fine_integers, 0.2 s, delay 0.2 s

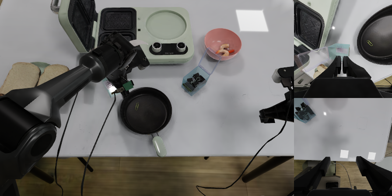R 251 -337 141, 22 -6 -97, 8 -99 8, 70. L 397 111 90, 27 19 -94, -84 -44 -33, 3. Camera 17 10 680, 47 0 -88, -1 -100 0
25135,-33740,14057,30483,1363,3340,7042,39688,11073,9034,-24221,14569,-1870,290

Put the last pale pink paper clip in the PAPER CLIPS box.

25150,-33762,14059,30477,1357,3348,7028,42099,12829,8900,-24158,13522,-2407,0
